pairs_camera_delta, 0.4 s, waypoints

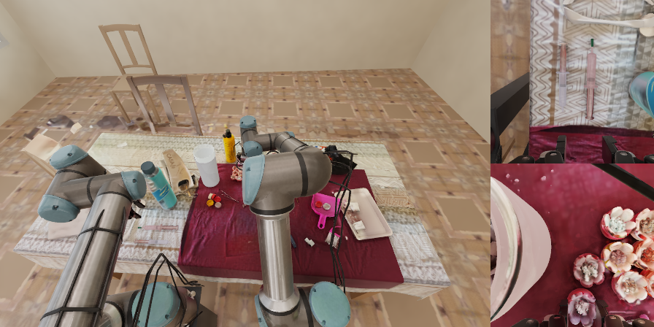R 25 16 1167, 4 65 76, -96 -19 21, 29. L -393 176 778, 24 62 74, 0 -77 64, 38. Camera 929, -3 -64 -77

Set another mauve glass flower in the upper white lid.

R: position x=+17 y=-44 z=-55 rotation rx=+0.2 ry=-0.1 rz=+0.0 grip=-29 | L: position x=+0 y=+0 z=+0 rotation rx=+0.0 ry=+0.0 rz=+0.1 grip=-1
